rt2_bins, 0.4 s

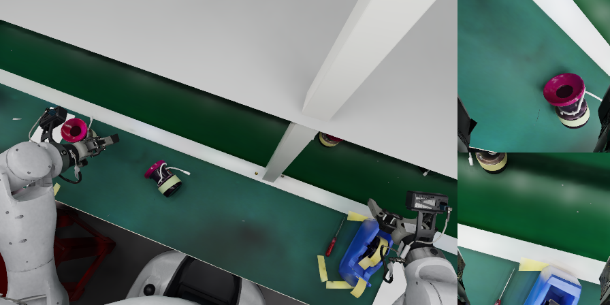R 459 -351 208, 79 21 -58, 26 -97 1, 121. L 337 410 147, 50 -8 -86, 58 -71 40, 109. Camera 245 -1 919, 25 10 -96, 36 -93 0

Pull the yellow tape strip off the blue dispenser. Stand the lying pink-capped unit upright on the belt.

0 128 128 128 128 128 128 0 125 93 125 80 156 131 23
